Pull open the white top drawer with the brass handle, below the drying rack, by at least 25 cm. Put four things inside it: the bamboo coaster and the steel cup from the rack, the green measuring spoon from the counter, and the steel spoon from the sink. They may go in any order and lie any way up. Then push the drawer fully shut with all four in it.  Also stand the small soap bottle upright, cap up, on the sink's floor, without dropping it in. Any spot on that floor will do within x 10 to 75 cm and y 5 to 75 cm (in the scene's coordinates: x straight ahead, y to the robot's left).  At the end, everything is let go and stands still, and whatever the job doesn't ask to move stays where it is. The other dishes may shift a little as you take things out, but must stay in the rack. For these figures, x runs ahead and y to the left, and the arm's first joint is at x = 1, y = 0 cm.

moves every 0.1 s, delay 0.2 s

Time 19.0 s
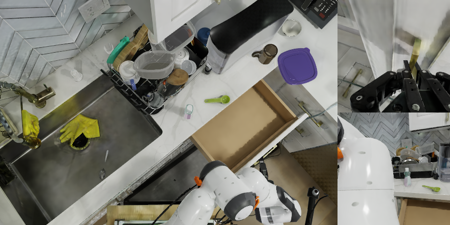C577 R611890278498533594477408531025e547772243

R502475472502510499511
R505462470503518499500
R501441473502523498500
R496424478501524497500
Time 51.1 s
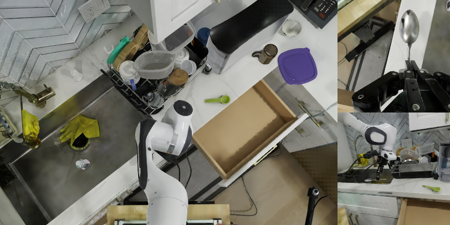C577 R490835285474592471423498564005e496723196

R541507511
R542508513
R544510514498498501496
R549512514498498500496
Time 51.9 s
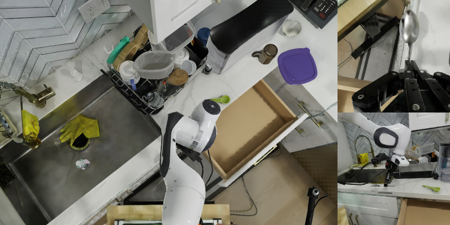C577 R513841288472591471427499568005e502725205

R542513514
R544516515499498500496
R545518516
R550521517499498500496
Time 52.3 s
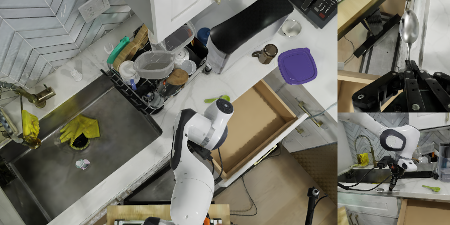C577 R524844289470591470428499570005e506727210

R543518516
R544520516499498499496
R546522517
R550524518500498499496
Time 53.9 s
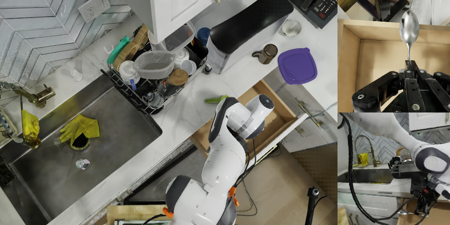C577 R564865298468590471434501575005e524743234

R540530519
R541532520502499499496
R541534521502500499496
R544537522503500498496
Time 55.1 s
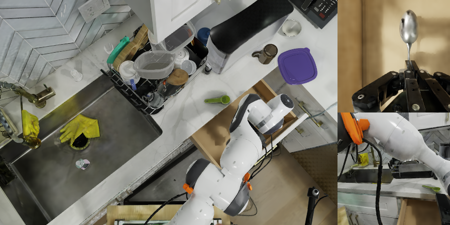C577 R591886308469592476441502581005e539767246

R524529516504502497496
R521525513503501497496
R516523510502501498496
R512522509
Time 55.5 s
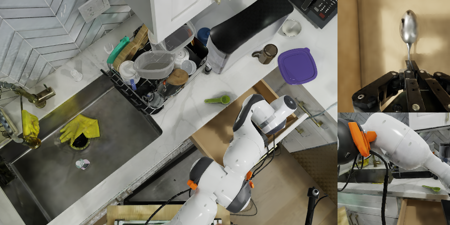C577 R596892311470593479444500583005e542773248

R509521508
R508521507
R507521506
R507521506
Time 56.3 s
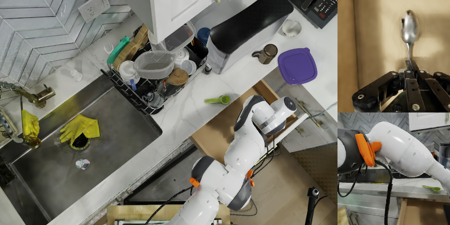C577 R597898312470593480444500583005e544778249

R506510506
R505510505
R504508503
R502504502
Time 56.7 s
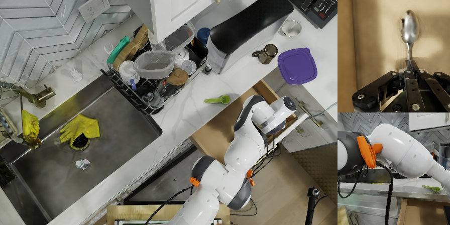C577 R598900313471594480444500583005e544780249

hold
hold
R500498499
R499498499
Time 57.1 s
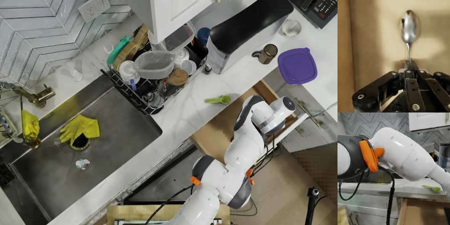C577 R599901313471594481444500583005e545781250

R499499498
R499499498
R499499498
R498499498
R498499498
R498499498
R498499498500499500540
R498498498500499500540
R497483499500501500538
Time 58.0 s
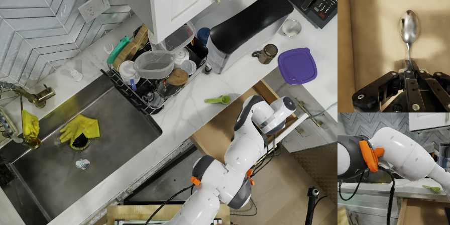C577 R599901313471594481444500583011e545781250

R496468500500502499528
R486449506500507497519
R475435511499513496510
R464427514498517495500
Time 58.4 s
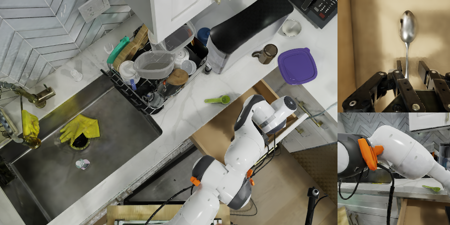C577 R600896315472595483445499584043e543777249

R458425514497518494500
R457426510497519493500
R458428507497519493500
R461428503498520491500
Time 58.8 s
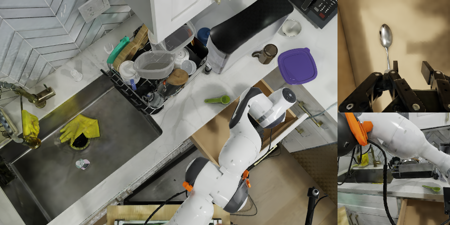C577 R590873324476596488461502592044e534762246

R464428501499520490500
R463431501500520488500
R462434503501519486500
R461450507502515486500
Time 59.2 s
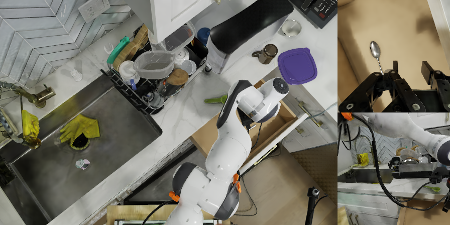C577 R580854328481598491476504597044e525750241

R461464511502512488500
R465477512502510490500
R476487509502507492500
R483494509502506493500
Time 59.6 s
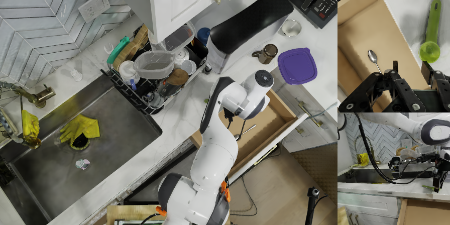C577 R567839333490599495489503599044e516741235

R487497508502505493500
R488497508502505494500
R489497508501504494500
R490496506501504495500
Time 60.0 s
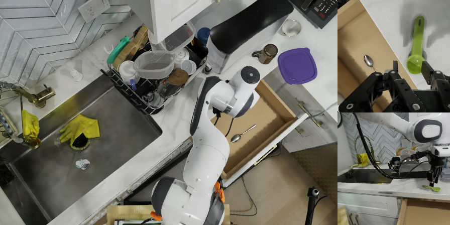C577 R561838337494600498493502600044e512739234

R493496505501504495500
R495496505501503496500
R495496504502503496500
R495496504502503496500
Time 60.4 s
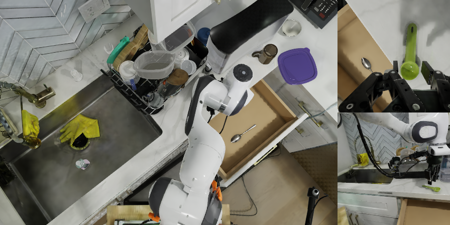C577 R557838339496600498495501600044e511739234

R495496504501503495500
R497497502501502496500
R499497501501502496500
R501497500501502497500
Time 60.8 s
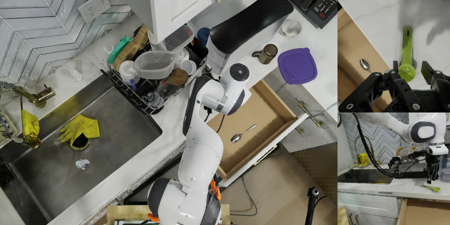C577 R555837341497600499496500600044e510739234

R502497499500502497500
R502497499500502497500
R502497499500502497500
R501497500
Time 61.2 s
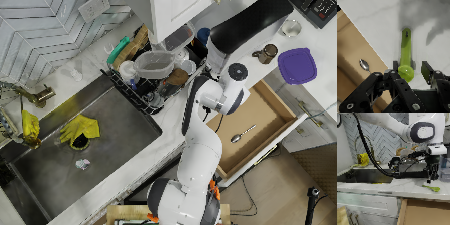C577 R555837341498600499497500600044e510739234

R499498500
hold
hold
hold
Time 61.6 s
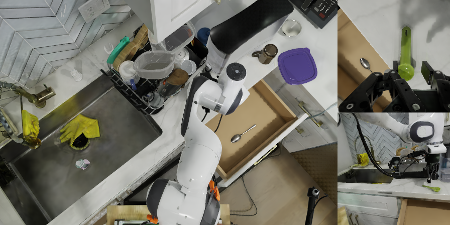C577 R555837341500600500498500600044e510738234

hold
hold
R501511500
R501519500500499500500
R501524500
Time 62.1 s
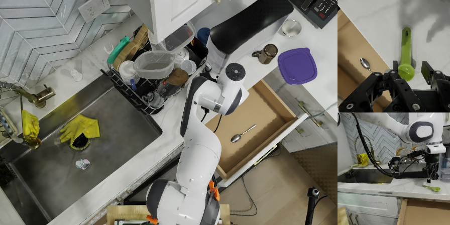C577 R555837341500600500498500600044e509738233

R500525501
R500523503
R500520505
R500517505
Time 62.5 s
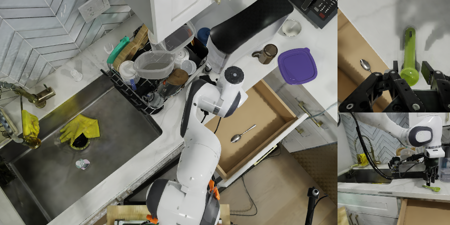C577 R555843339501600500498500600044e509739234

R500515506
R499515506
R499515506501498501500
R499514506
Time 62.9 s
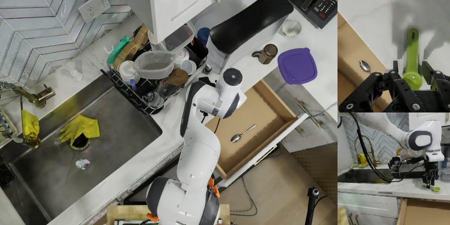C577 R555847339501600500498500600044e510739235

R499511506
R499508506
R499506506
R499505506
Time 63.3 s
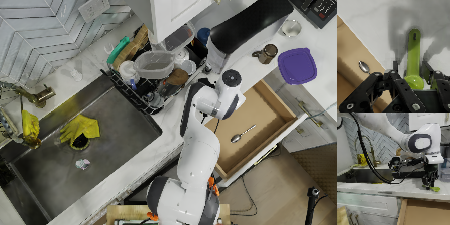C577 R555848339501600500498500600044e510740236

R499504506
R500503505
R501501505
R502500504
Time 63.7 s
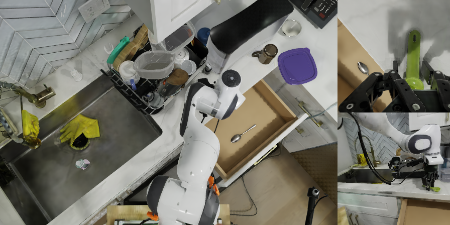C577 R555850340501600500497500600044e510740236

R502499503
R501499502
hold
hold
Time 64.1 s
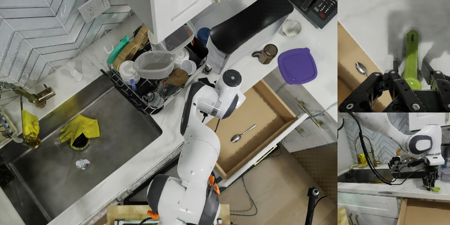C577 R555850341500600501497499600044e510741237

hold
R499500498
R499499498
R499499498
R499499498
R500499498
R500499498
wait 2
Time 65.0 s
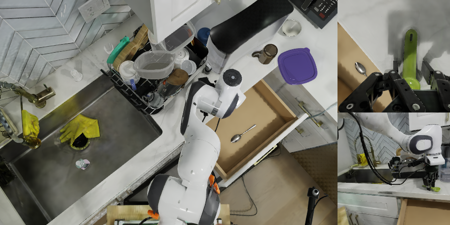C577 R555850341500600501497499600044e510741237

hold
hold
R500500499500500500460
R500499499500500500460
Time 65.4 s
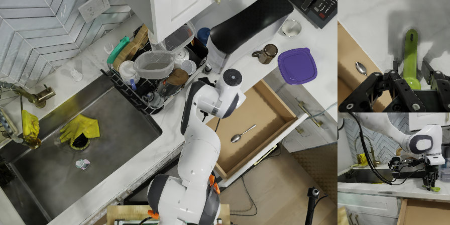C577 R555850341500600500497500600043e510741237

R500499499500500500460
R500499499500500500468
R502486498500498500478
R504474496500496500479
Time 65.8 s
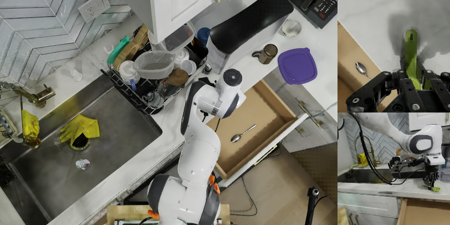C577 R555850341500600500497500600022e510741237

R516473488500493500479
R527476478501491500490
R535483471501490499490
R537499467501490499490
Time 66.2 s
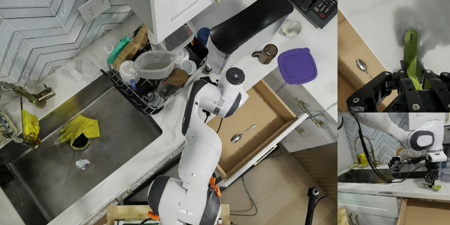C577 R558844339499600501492499600022e511740235

R533513465501491500490
R530522466501491500490
R519519477502493500490
R517524481503493499490
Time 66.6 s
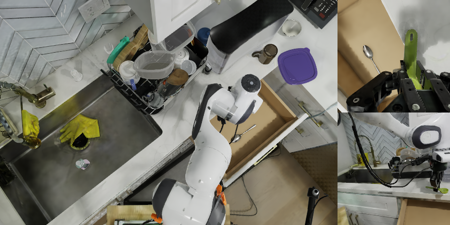C577 R570844330498600500483500599022e514738232

R516529484504493499490
R519536483504492499490
R515530487503494499490
R515535488503491499490
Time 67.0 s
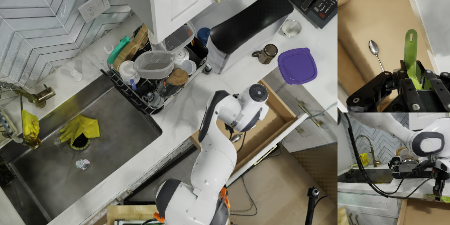C577 R575851325497600501476499597022e516739232

R514539491503487499490
R514542492503486499490
R513547493502483498490
R511550495501480497490
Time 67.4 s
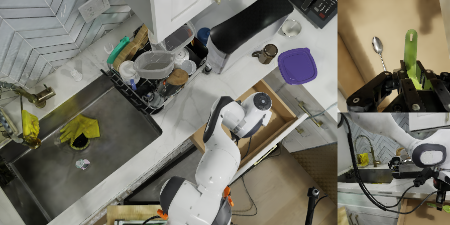C577 R580861320496600501466498594022e519741234

R508543498501483497490
R505544500501485497490
R505545502501487497490
R505548502502487497490
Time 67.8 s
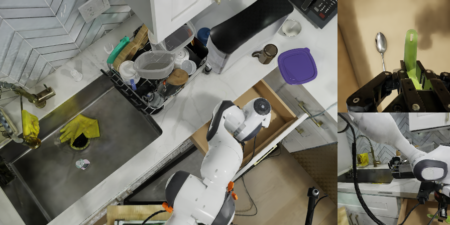C577 R582875318496600499450499586022e523746238

R506538503502491497490
R506537503502493497490
R506534504502494497490
R506532505502495497490
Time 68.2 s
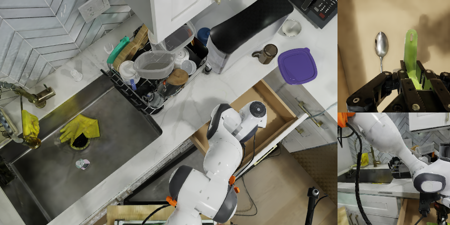C577 R582886317497600499443499582022e526751242

R506530506502495497490
R506524506502496497490
R506520507502497498490
R506517506502498498490
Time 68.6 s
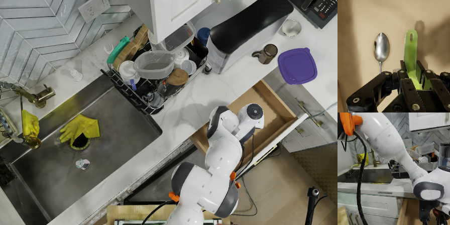C577 R582894317498600498439500580022e527755245

R506515506502499498490
R506514506502499498490
R506514506502499498490
R505514506503499498490
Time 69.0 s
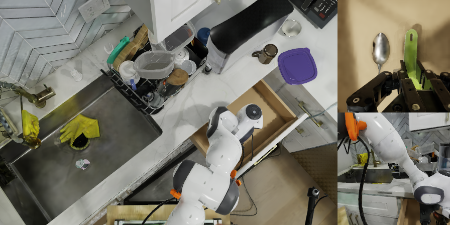C577 R582897317498600498439500579022e528757246

R505514506503499498490
R505511505503499498490
R505508505502499498490
R505505505502499498490
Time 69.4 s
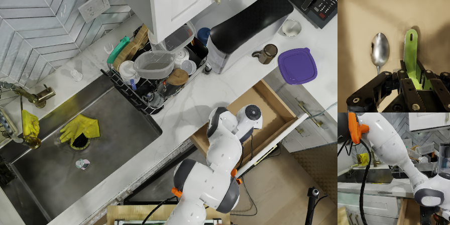C577 R582900318498600498439500579022e529759247

R505504505502499498490
R504504505502499498490
R504504504502499498490
R503504503
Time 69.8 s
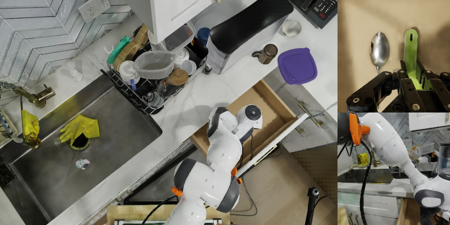C577 R582901318498600498439500579022e529759247

R502503502
R501502501
hold
hold
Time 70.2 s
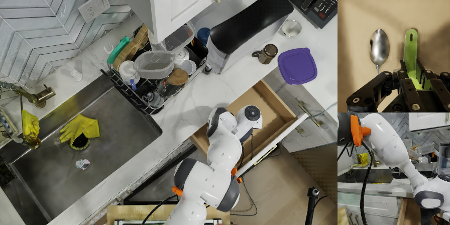C577 R583902319500600500438500579022e530760248

hold
hold
R499499500500500500516
R499499500500500500516
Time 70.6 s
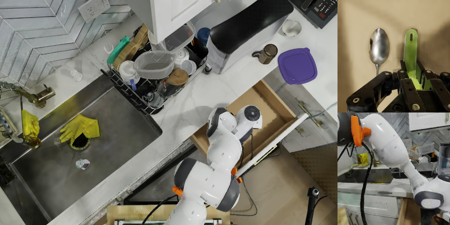C577 R583902319500600500438500578022e530760248

R499485500501498500516
R498471499502497501509
R492453497504490502500
R484439492507484504500
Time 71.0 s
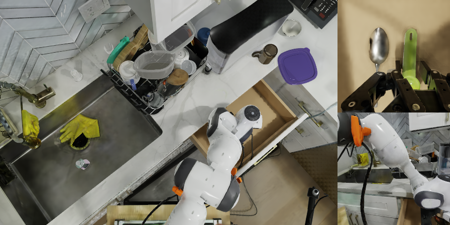C577 R584899320500600502436499577038e529758246

R473429485508479505500
R464423477508477506500
R468442475504484505500
R463443474504483504500
